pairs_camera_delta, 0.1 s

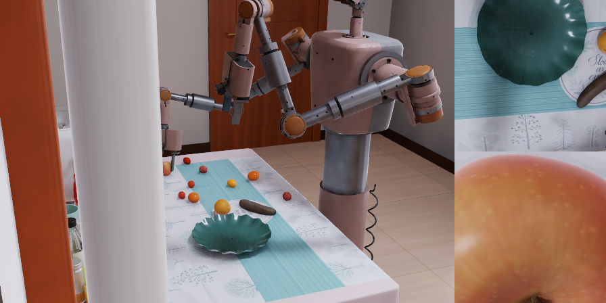R -258 64 2277, -4 98 17, -98 -7 19, 69. L 10 -107 1585, -14 90 42, -29 -44 85, 78. Camera 878, 0 -94 -35

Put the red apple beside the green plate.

R: position x=+2 y=-15 z=-4 rotation rx=+0.6 ry=+0.2 rz=-0.5 grip=-13 | L: position x=+0 y=+0 z=+0
